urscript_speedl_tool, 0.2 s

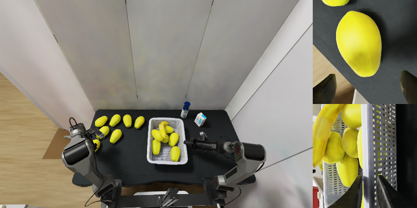R 227 873 391, -77 52 36, 55 83 -2, 14. L -424 877 362, -8 100 -2, 84 6 -53, 77. Camera 977, 2 76 64, 100 -3 0

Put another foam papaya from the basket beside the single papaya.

speedl(in_tool([0.000, 0.000, 0.000, 0.00, 0.00, 0.00]), a=5) # right
rq_move(241) # right
speedl(in_tool([0.085, 0.146, -0.153, -0.07, 0.20, -0.13]), a=5) # left
rq_move(55) # left
